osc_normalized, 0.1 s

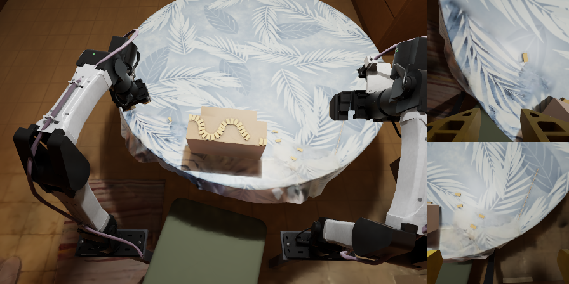R 273 -358 313, 50 -2 -87, -1 -100 2, 94. L 394 239 184, 28 -2 -96, 35 -93 13, 30. Camera -112 -23 841, 48 3 -87, 2 -100 -2

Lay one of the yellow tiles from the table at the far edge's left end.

[0.000, 0.000, 0.000, 0.000, 0.000, 0.000, -1.00, 0.036, -0.042, -0.070, -0.001, 0.017, 0.025, 0.36]
